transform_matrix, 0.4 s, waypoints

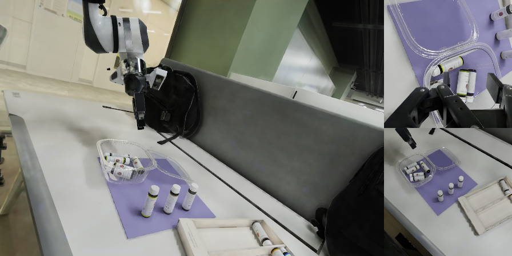R 512 194 139, 6 -59 -81, -51 -71 48, 52. Camera 127 -320 345, 76 61 -24, 65 -68 34
matrix: 0.860 -0.507 0.058 0.512 -0.382 -0.715 -0.586 0.194 0.339 0.481 -0.808 0.139; gripper: 0.052

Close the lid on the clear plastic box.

matrix: 0.951 -0.302 0.073 0.593 -0.107 -0.539 -0.835 0.246 0.292 0.786 -0.545 0.080; gripper: 0.051
